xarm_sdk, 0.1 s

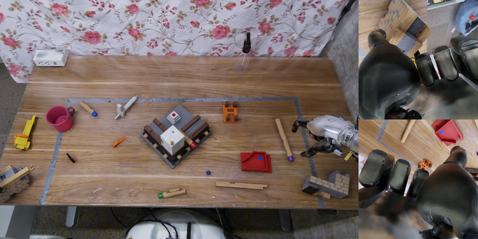R 468 -382 271, -3 26 -97, -99 -11 0, 69, tips -6 -132 242, -6 -215 242, 9 -150 145, 31 -152 139, 49 -153 126. L 371 627 102, -1 0 -100, 77 64 0, 71, tips -41 132 229, -41 216 227, -17 159 128, 3 163 122, 21 171 111. Camera 109 -12 1041, 49 1 -87, 2 -100 0
right.set_servo_cartesian([467.6, -382.3, 270.7, -179.9, 15.1, -83.7])
right.set_gripper_position(613)
right.move_thumb(-5.7, -132.3, 242.0)
right.move_index(-6.2, -215.4, 242.1)
right.move_middle(9.0, -149.6, 144.9)
right.move_ring(30.6, -152.3, 138.6)
right.move_little(49.4, -152.6, 125.9)
left.set_servo_cartesian([371.3, 627.1, 101.6, -179.8, -0.2, 129.7])
left.set_gripper_position(636)
left.move_thumb(-40.8, 131.7, 229.2)
left.move_index(-41.1, 215.8, 226.7)
left.move_middle(-17.0, 158.7, 127.9)
left.move_ring(3.1, 162.6, 122.2)
left.move_little(20.6, 170.9, 110.8)

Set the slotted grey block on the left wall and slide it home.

right.set_servo_cartesian([467.8, -382.4, 270.7, -179.8, 15.1, -83.8])
right.set_gripper_position(638)
right.move_thumb(-5.6, -132.4, 242.0)
right.move_index(-6.1, -215.3, 242.1)
right.move_middle(9.1, -149.6, 145.0)
left.set_servo_cartesian([371.4, 627.0, 96.2, -179.8, -0.2, 129.9])
left.set_gripper_position(666)
left.move_thumb(-40.6, 132.1, 229.2)
left.move_index(-40.9, 215.3, 226.7)
